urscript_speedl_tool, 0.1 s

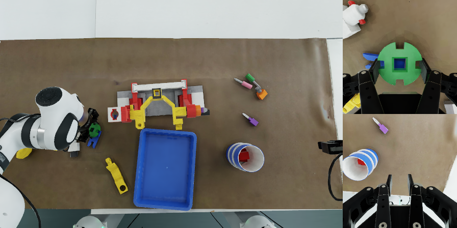R 457 551 -26, 0 100 0, 100 0 9, 32. L -355 837 25, -4 97 -25, 31 25 92, 67. Camera 858, 0 99 12, 100 0 0

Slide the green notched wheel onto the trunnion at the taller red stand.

speedl(in_tool([0.000, 0.000, 0.000, 0.00, 0.00, 0.00]), a=5) # right
rq_move(160) # right
speedl(in_tool([0.000, -0.008, -0.057, 0.00, 0.00, 0.00]), a=5) # left
rq_move(177) # left
